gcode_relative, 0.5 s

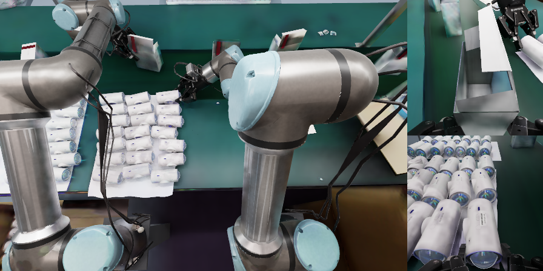R 572 105 30, -11 75 -65, 99 13 0, 49. L 773 279 72, -21 -67 -71, -96 29 1, 58. Camera 67 7 783, 38 -2 -92, -2 -100 1

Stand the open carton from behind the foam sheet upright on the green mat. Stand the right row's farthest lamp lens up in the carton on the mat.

T1 G91 G1 X3.6 Y-25.2 Z49.0 A0.0 B0.0 C0.0 S37.6
T2 G91 G1 X-17.5 Y-0.4 Z36.2 A0.0 B0.0 C0.0 S57.6
